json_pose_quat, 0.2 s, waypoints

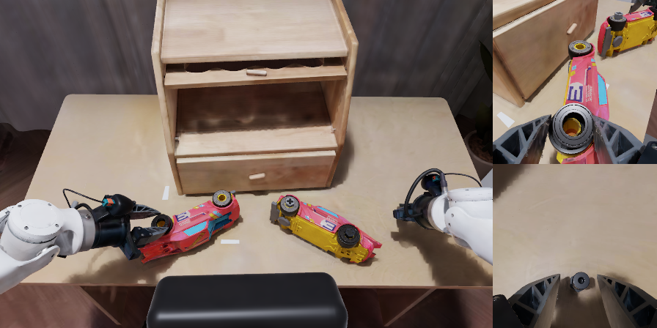R 430 -411 38, 52 4 -85, 8 -100 0, 37. L 369 176 120, 39 -68 -62, -86 -50 0, 37. Camera -4 2 853, 58 -2 -81, -2 -100 1
{"right": {"position": [0.430, -0.411, 0.038], "rotation": [0.010, -0.961, -0.037, -0.272], "gripper": 0.037}, "left": {"position": [0.369, 0.176, 0.120], "rotation": [0.219, 0.781, -0.448, 0.376], "gripper": 0.037}}

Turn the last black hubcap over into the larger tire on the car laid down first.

{"right": {"position": [0.431, -0.410, 0.038], "rotation": [0.015, -0.962, -0.034, -0.271], "gripper": 0.036}, "left": {"position": [0.368, 0.182, 0.118], "rotation": [0.203, 0.791, -0.455, 0.355], "gripper": 0.000}}
